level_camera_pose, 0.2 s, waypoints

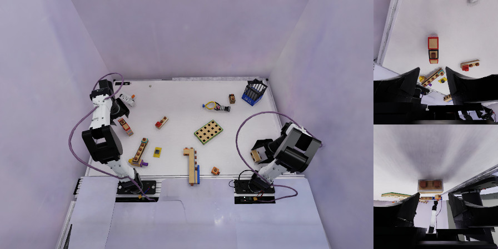R 375 914 335, -35 93 -11, 22 -3 -98, 81. L -385 804 512, -20 95 22, 75 0 66, 70. Camera 953, -2 86 51, 100 2 0
R594729334465593489522497402081 L404701378480595522575500566070

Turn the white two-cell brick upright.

R594731336468594494521501402082 L404701378480596522575500566071
